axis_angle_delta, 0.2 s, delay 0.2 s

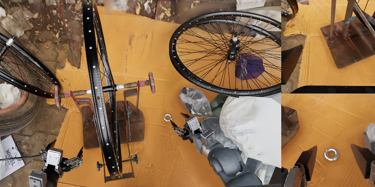R 408 -86 106, 71 41 -57, 50 -87 -1, 55. L 304 329 218, 78 -22 -59, -28 -96 -1, 101. Camera 109 83 1187, 36 -2 -93, -6 -100 0

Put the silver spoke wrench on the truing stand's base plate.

right position: 0.5 0.6 -3.7; rotation: -0.99 -0.17 0.01 0.1; gripper: 5.5
